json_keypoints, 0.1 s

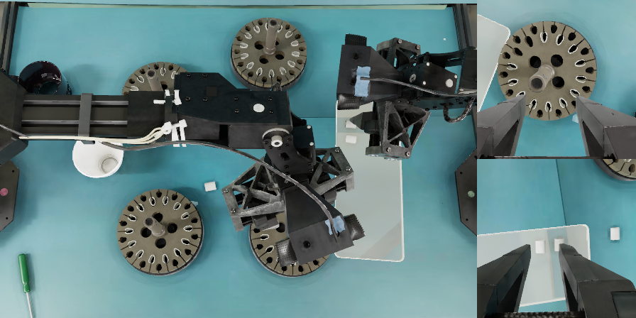R 100 -174 161, 19 35 -92, 98 -13 15, 21. L -60 -71 176, -33 -18 -93, -34 94 -6, 37. Camera -157 6 797, 28 -1 -96, 0 -100 1
{"right": {"points": [77.5, -215.5, 271.3, 80.5, -171.3, 157.9, 120.2, -176.7, 164.1]}, "left": {"points": [-20.1, -49.4, 286.9, -69.3, -44.3, 173.9, -50.1, -97.6, 177.4]}}

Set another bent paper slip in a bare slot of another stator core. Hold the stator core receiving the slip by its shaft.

{"right": {"points": [88.6, -205.8, 257.0, 86.4, -176.4, 138.8, 126.9, -182.2, 143.8]}, "left": {"points": [-19.1, -68.3, 270.2, -74.6, -61.8, 160.2, -52.1, -114.8, 160.7]}}
